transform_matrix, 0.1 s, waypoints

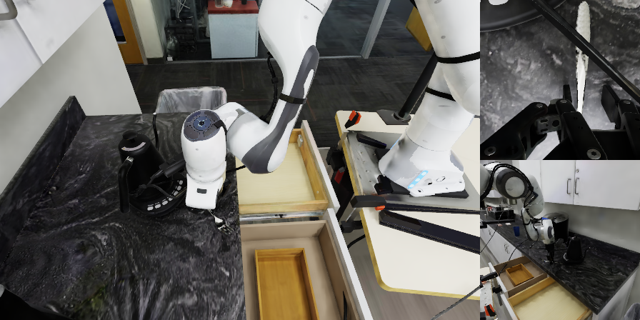R 571 142 216, 7 -11 -99, -72 -69 3, 36. Camera 451 528 847, 5 -67 -74, -100 -8 0
matrix: 0.691 -0.719 0.073 0.571 -0.711 -0.694 -0.114 0.142 0.132 0.027 -0.991 0.216; gripper: 0.036

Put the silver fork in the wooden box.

matrix: 0.673 -0.732 0.103 0.577 -0.723 -0.681 -0.115 0.145 0.154 0.003 -0.988 0.203; gripper: 0.035
